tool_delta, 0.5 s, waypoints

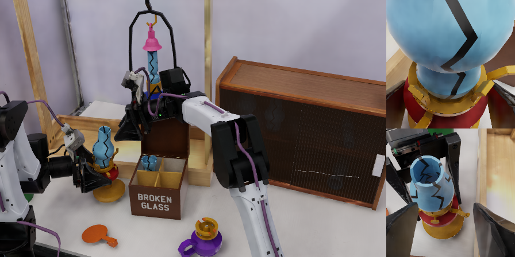R -197 659 986, -96 26 6, 6 0 100, 56. L -251 791 972, 94 10 34, 34 0 -94, 74. Camera 884, 0 55 83, 100 0 0

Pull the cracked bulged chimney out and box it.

R500500500500500500501 L486497503500492491471
